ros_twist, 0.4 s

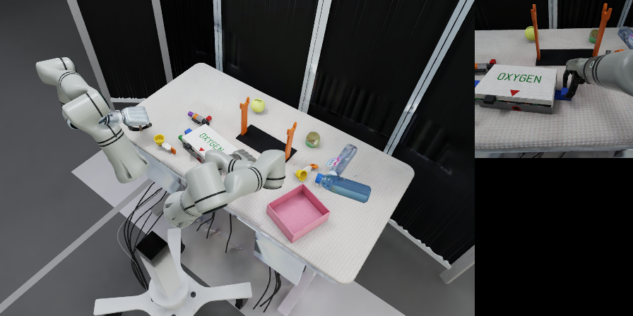R 346 -13 20, -20 57 -80, 98 4 -22, 28, tips -16 97 110, -32 121 134, -29 87 77, -41 86 60, -60 81 54. L 255 432 35, -1 1 -100, 85 -52 -2, 11, tips 14 97 105, 40 109 135, 36 84 80, 49 85 63, 64 81 53. Camera -328 -574 1150, 50 40 -77, 63 -78 0

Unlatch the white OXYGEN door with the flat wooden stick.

right_twist: {linear: {x: 0.000, y: 0.000, z: 0.000}, angular: {x: 0.00, y: 0.00, z: 0.00}}
right_gripper: {position: 0.000}
right_thumb: {thumb_x: 0.000, thumb_y: 0.000, thumb_z: 0.000}
right_index: {index_x: 0.000, index_y: 0.000, index_z: 0.000}
right_middle: {middle_x: 0.000, middle_y: 0.000, middle_z: 0.000}
right_ring: {ring_x: 0.000, ring_y: 0.000, ring_z: 0.000}
right_little: {little_x: 0.000, little_y: 0.000, little_z: 0.000}
left_twist: {linear: {x: 0.003, y: 0.010, z: -0.036}, angular: {x: -0.01, y: 0.00, z: 0.04}}
left_gripper: {position: 0.000}
left_thumb: {thumb_x: 0.000, thumb_y: 0.000, thumb_z: 0.000}
left_index: {index_x: 0.000, index_y: 0.000, index_z: 0.000}
left_middle: {middle_x: 0.000, middle_y: 0.000, middle_z: 0.000}
left_ring: {ring_x: 0.000, ring_y: 0.000, ring_z: 0.000}
left_little: {little_x: 0.000, little_y: 0.000, little_z: 0.000}
